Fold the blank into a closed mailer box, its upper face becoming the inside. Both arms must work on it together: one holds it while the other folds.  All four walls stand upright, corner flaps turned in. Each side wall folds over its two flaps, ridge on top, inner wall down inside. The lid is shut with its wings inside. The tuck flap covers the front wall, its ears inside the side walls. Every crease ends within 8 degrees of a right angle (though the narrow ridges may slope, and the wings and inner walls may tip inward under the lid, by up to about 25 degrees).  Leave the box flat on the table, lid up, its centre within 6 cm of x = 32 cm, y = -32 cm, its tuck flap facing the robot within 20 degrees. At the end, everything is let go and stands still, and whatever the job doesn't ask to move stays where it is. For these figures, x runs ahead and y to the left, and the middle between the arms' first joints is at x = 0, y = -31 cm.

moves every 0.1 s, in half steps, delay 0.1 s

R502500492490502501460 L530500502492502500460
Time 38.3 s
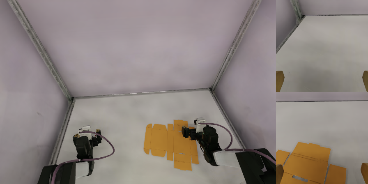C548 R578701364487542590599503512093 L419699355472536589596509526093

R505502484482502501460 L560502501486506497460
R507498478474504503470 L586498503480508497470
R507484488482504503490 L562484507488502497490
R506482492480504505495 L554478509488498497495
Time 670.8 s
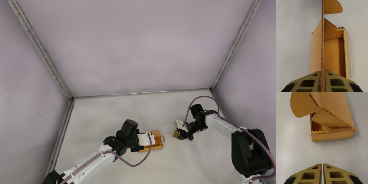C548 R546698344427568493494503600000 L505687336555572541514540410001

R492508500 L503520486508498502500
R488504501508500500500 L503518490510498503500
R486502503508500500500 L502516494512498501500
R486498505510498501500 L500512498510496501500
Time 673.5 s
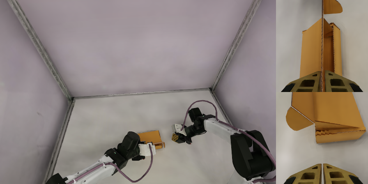C548 R544702342427568494494502600000 L506695331555568548514549414001

L502510498
L502508498
L502508498
L502508498
L502508498
L502508498
L502508498
L502508498
L502508498
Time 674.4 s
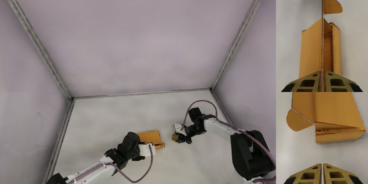C548 R544702342427568495494501600000 L506696331555568548514550414001

L500504500
hold
hold
hold
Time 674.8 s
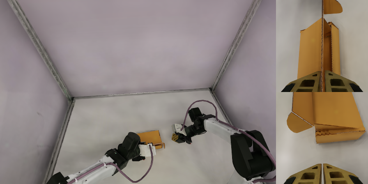C548 R544702342427568495494501600000 L506696330555569548514549414001

L500506498
L500510496
R491496518 L500516494
R482492535 L500518492
R473490549 L502520492
R470498542492502498500 L502518494
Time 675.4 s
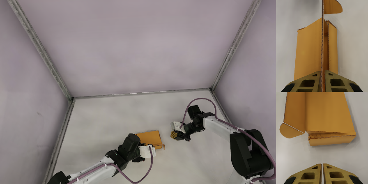C548 R542699347426567497493497600000 L506699330555569548513549414001

R464504530488502497500 L502516496
R461508522486504497500 L502514498
R453512509486504497500 L502514498
R450516505488504495500 L502512500
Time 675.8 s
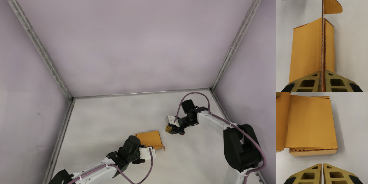C548 R535697353426567496492497600000 L506702329555569547513549414001

R446518503490504495500 L502508500
R444520507494506498500 L500506500
R450522507496506498500
R456524508496506498500
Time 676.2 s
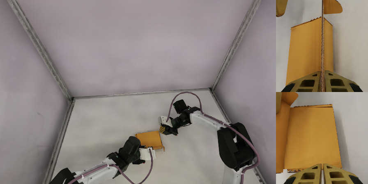C548 R526698352427568493491501600000 L506703329555569548513549414001

R463526510496506498500
R477520511498506500500
R483518511498506500500
R485516509
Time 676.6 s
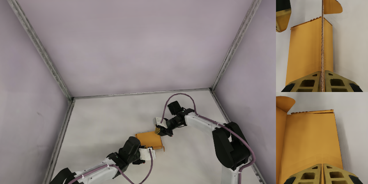C548 R520700352427568493492502600000 L506703329555569548513549414001

R484520505
R482522503
R482524503
R484524505
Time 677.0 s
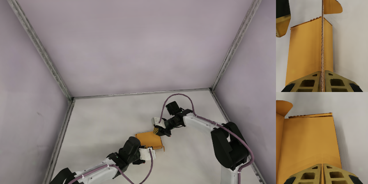C548 R518701352427568493493502600000 L506703329555569548514549414001

R488522505
R494520506
R498518506
R500516506
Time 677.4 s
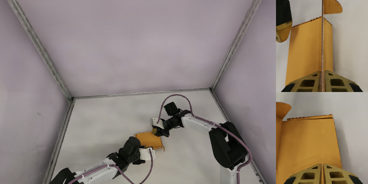C548 R516702352427568494493502600000 L506703329555569548514549414001

R500516504
R500516502
R500510500
R502506500
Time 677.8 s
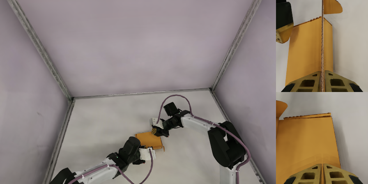C548 R515703353427568494494502600000 L506703329555569548514549414001

R502504498
R502504496
R502504496
R502504496
R502504496
R502504496
R502504496
R502504496
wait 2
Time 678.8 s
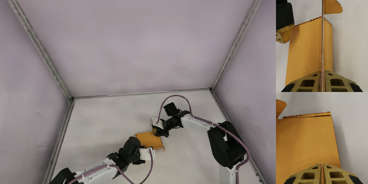C548 R516704353427568494494502600000 L506703329555569548514549414001

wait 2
R500504494
R501510488
R501514484
R499508488
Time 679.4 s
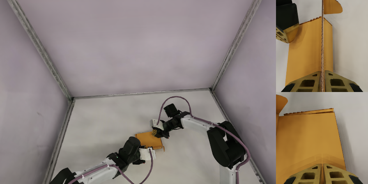C548 R516706351428569493494504600000 L506703329555569548514549414001

R496498494
R496492500506502502500 L500502500
R496492502506502502500 L502502500
R498492502
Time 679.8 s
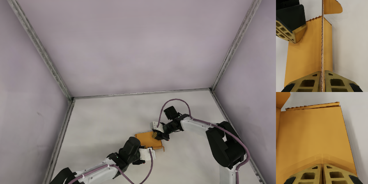C548 R516709350428569492494505600000 L506704329554569548514549414001

R498494500 L502496500
R500496500 L504496500
R500498500 L504494502
R502500500 L504494502
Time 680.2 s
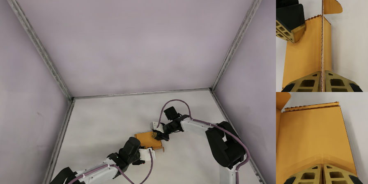C548 R516709350426567493494504600000 L505705328554570548514549414001

R502502498 L504494502
L504494502
L504492502
R504502498 L504494502
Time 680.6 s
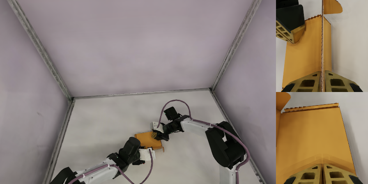C548 R516709350426567493494503600000 L505705328554570548514549414001

R504502496 L504494502
R504502498 L504494502
R504502498 L504494502
R504502498 L504494502
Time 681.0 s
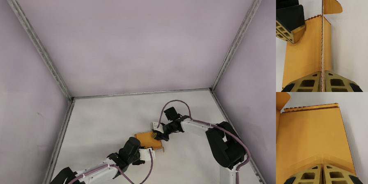C548 R516709350426567494494502600000 L505705328554570548514549414001

R504500498 L504494502
R504500498 L504494502
R504500498 L504494502
L504494502
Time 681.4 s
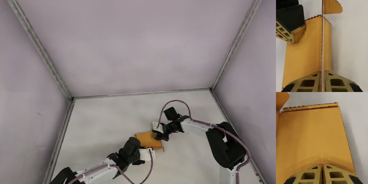C548 R515709350426568495494501600000 L505705328554570548514549414001

L504494502
L504494502
R502502496 L504494502
R502502496 L504494500
R502506494 L506494500500500498514
R502508494 L506496500500500500512
R502508494 L508498498500500500527
R502506494 L506506494498498502518
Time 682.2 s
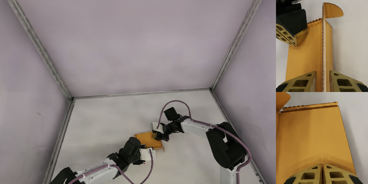C548 R516709350427568496495501600000 L507704329556568548513550414016

R502506494 L508512492494496508510
R502506494 L508516492491492512500
R500506494 L506522496487490517500
R500506494 L498532498485486523500
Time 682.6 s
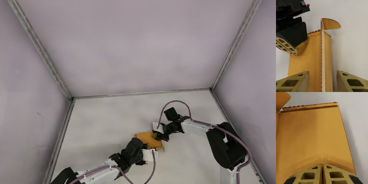C548 R516709350427568496495500600000 L511701327559566547513550415030

R502506496 L490544497483484527500
R502506494 L486550493480484529500
R500506494 L479550487481486527500
R500506496 L475548481481486525500
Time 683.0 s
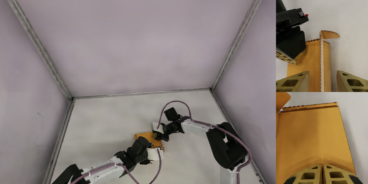C548 R516709350427568496495500600000 L516701327556569546512548413030

R500506496 L473546479479488521500
R500506496 L475544479475488519500
R500506496 L475542483473490517500
R500506496 L475542483473490517500
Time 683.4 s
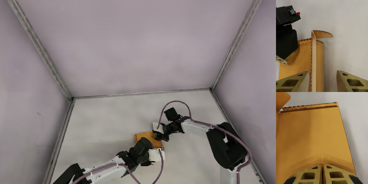C548 R516709350427568496495500600000 L517703326554572543513543411030

R500506496 L475546479469494516500
R500506496 L473548479467494514500
R502506496 L473550479467494514500
R500506496 L471552478467496514500
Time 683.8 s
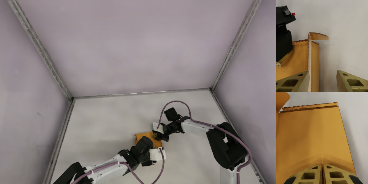C548 R516709350427568496495500600000 L518704324554575538513538408030

R500506496 L467552482467494516500
R502506496 L465554486469492516500
R502504496 L463554488471492518500
R500504496 L460556490473492519500
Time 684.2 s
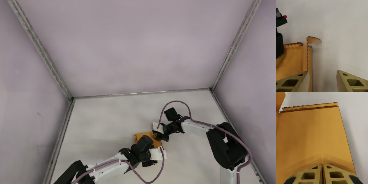C548 R516709350427568496495500600000 L519705322557576530511529405030

R500504496 L458552494479490521500
R502504496 L460544494481490519500
R500504496 L466534492485492517500
R500504496 L466532492485492517500
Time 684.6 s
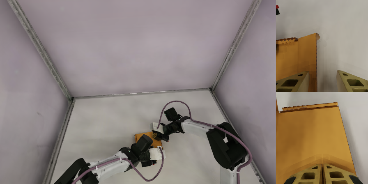C548 R516709350427568496495500600000 L518707322556578527512525404030

R500504496 L466532492485492517500
R500504496 L466532492485492517500
R500504496 L470530492487494515500
R500504496 L474526493489496513500
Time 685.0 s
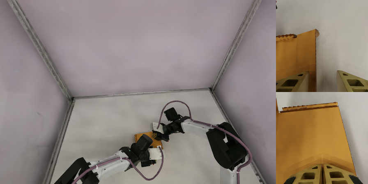C548 R516709350427568496495500600000 L517709322554580526513523403030

R500504496 L480518493493498510500
R500504496 L488510495498498506500
R500504496 L494504500
R500504496
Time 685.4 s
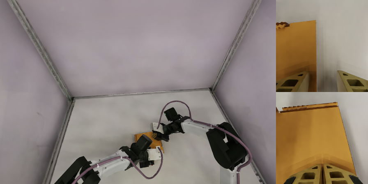C548 R516709350427568496495500600000 L514711321550584523513519403030

R502504496
R500504496
R500504496
R500504496
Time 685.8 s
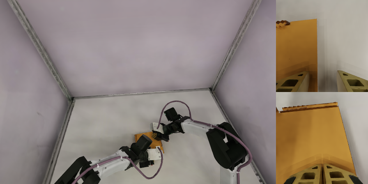C548 R516709350427568496495500600000 L514712321549584524513520403030

R502504496 L500502498
R500504496 L500504498
R500504496 L500508500
R500504496 L500510500
R500504496 L500510500
R500504496 L500510500
R500504496 L500494498
R500504496 L498480498
R500504496 L498468498
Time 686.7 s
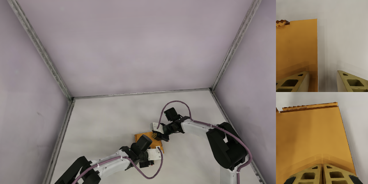C548 R516709350427568496495500600000 L514712321549584524514520403030

R502504496 L496454498
R500504496 L492444504498498498510
R500504496 L489434511498496494510
R500504496 L483436515496492494506
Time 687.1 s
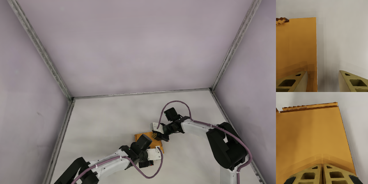C548 R516709350427568496495500600000 L513711321547585522513518403034

R500504496 L479442511492492494500
R500504496 L475448509488492493500
R500504496 L471450510486492491500
R500504496 L465454512485492489500
